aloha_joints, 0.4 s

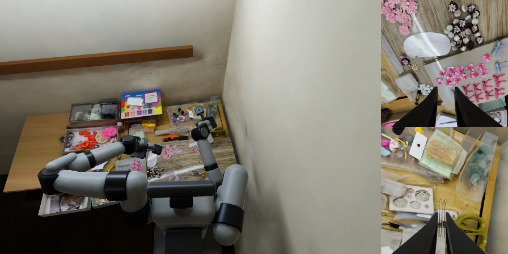R joints 3 0 -21 -122 -60 79 -46, 531 -115 87, 63 2 -78, 35 -90 25, 10. L joints -61 75 -78 -132 -9 38 -61, 324 213 122, 0 1 -100, -99 16 0, 20. Camera -188 -23 1191, 54 -1 -84, -2 -100 0
[-1.065, 1.316, -1.363, -2.311, -0.158, 0.662, -1.067, 0.22, 0.051, 0.000, -0.373, -2.131, -1.047, 1.385, -0.801, 0.11]

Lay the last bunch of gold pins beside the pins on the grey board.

[-1.065, 1.316, -1.363, -2.311, -0.158, 0.662, -1.067, 0.23, 0.270, 0.280, -0.742, -2.397, -1.257, 1.327, -0.891, 0.07]
